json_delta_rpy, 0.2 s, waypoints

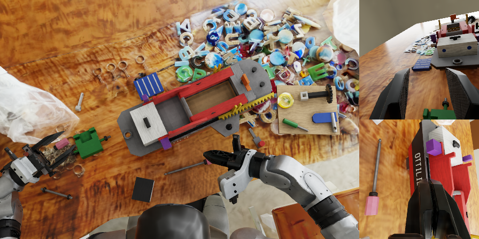R 202 -64 123, 23 84 -49, 65 24 72, 0. L 220 259 138, 66 -75 0, -73 -64 -25, 36. Camera 117 -2 846, 23 1 -97, 4 -100 0

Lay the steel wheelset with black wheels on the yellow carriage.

{"right": {"position": {"x": -5.3, "y": 1.8, "z": -0.8}, "rotation": {"roll": 0.6, "pitch": 1.2, "yaw": 1.2}}, "left": {"position": {"x": -21.0, "y": 22.7, "z": -4.3}, "rotation": {"roll": 14.8, "pitch": 4.4, "yaw": 5.0}, "grip": 0.44}}
